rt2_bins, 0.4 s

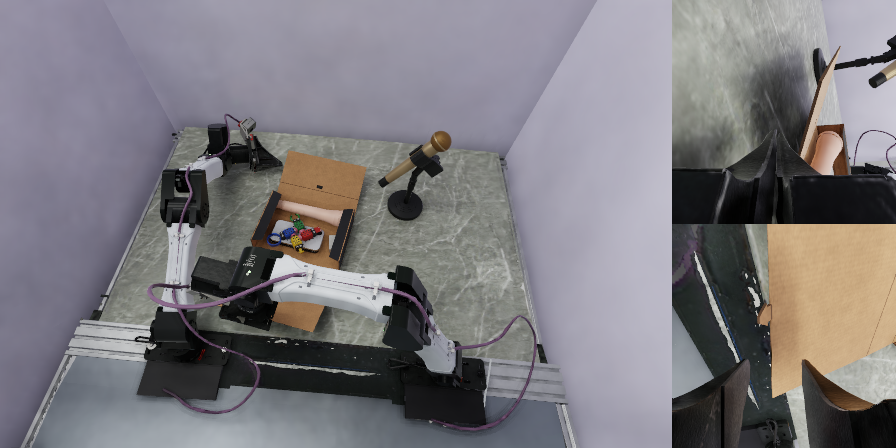R 60 106 157, 12 19 -97, 98 -15 9, 39. L 588 185 41, 34 -93 -15, -28 -25 93, 0. Camera -173 -46 924, 53 2 -85, 8 -100 2

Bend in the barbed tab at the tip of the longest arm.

0 128 128 127 128 128 128 141 128 128 128 128 128 128 255
